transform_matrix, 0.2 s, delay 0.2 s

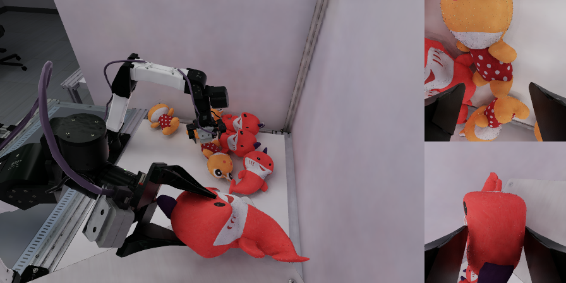R 504 -208 451, 96 -22 -18, -28 -72 -63, 74. L 419 316 119, 18 -24 -96, -93 -35 -9, 90. Camera 561 -398 807, -12 71 -69, 99 17 0
right matrix: -0.006 -0.282 0.959 0.504 -0.661 -0.719 -0.215 -0.208 0.751 -0.635 -0.182 0.451; gripper: 0.074
left matrix: 0.311 -0.933 0.178 0.419 -0.907 -0.348 -0.237 0.316 0.283 -0.088 -0.955 0.119; gripper: 0.090

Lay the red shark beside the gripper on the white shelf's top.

right matrix: -0.104 -0.312 0.944 0.504 -0.683 -0.667 -0.296 -0.226 0.723 -0.676 -0.143 0.419; gripper: 0.034
left matrix: 0.339 -0.919 0.201 0.423 -0.898 -0.380 -0.221 0.324 0.279 -0.105 -0.954 0.119
